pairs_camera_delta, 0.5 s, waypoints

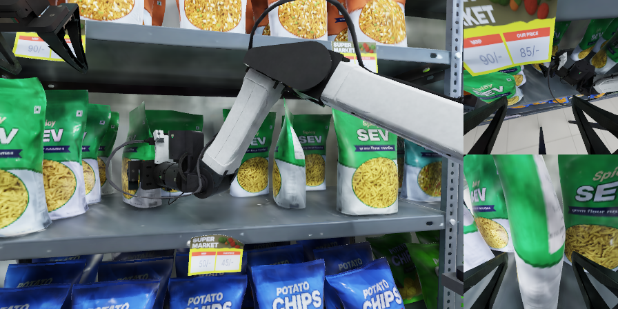R -222 44 577, -70 -3 72, 72 -2 70, 98. L -266 -131 306, 1 52 85, 100 0 -2, 97. Camera 156, 0 -100 -3

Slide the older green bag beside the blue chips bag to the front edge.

R: position x=-15 y=+23 z=+18 rotation rx=-1.3 ry=+0.0 rz=-2.5 grip=+1 | L: position x=+0 y=+0 z=+0 rotation rx=+0.0 ry=+0.0 rz=+0.1 grip=+1
